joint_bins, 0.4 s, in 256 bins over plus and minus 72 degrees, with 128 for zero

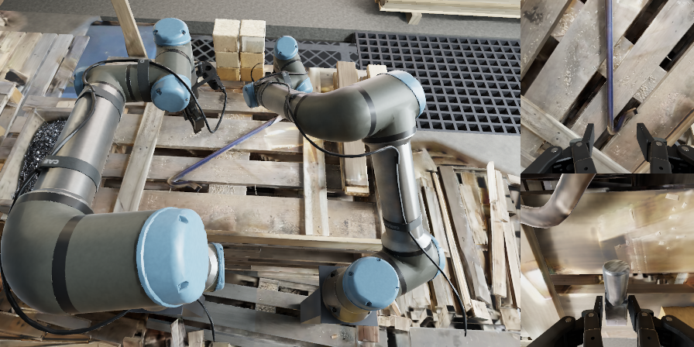R joints -62 -136 -80 -35 78 206, 801 -67 39, 38 -2 -93, 0 100 -2, 35. L joints -82 -80 -113 -77 92 59, 423 208 245, 0 0 -100, -78 -62 0, 55. Camera -141 -6 988, 48 0 -88, 5 -100 2

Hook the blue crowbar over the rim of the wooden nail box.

128 130 127 127 128 128 168 128 128 128 128 128 128 159
